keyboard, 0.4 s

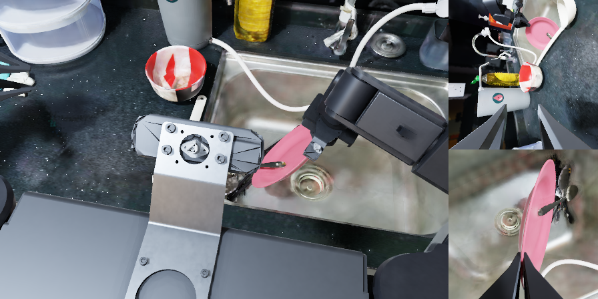R 191 653 433, -14 99 5, -82 -14 55, 3. L -325 464 432, 91 35 22, -27 91 -31, 35. Camera 660, 0 84 54, 100 0 0

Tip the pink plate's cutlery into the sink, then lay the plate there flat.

R> a8 r12 k1 e5 l3 x3
